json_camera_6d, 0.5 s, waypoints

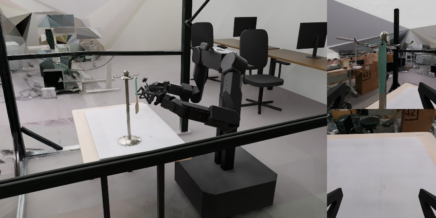R -186 -101 2209, -87 45 -19, -35 -29 89, 99. L -85 -101 1625, -84 -47 27, 44 -32 84, 94. Camera 802, 0 -94 -34
{"right": {"position": [-0.186, -0.101, 2.209], "rotation": [-0.348, -0.845, -0.406, -0.347, -0.286, 0.893], "gripper": 0.099}, "left": {"position": [-0.085, -0.101, 1.625], "rotation": [0.305, -0.824, -0.478, 0.444, -0.321, 0.837], "gripper": 0.094}}

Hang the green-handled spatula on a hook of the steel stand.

{"right": {"position": [-0.186, -0.101, 2.209], "rotation": [-0.348, -0.845, -0.406, -0.347, -0.286, 0.893], "gripper": 0.099}, "left": {"position": [-0.076, -0.102, 1.619], "rotation": [0.308, -0.829, -0.467, 0.442, -0.310, 0.842], "gripper": 0.095}}
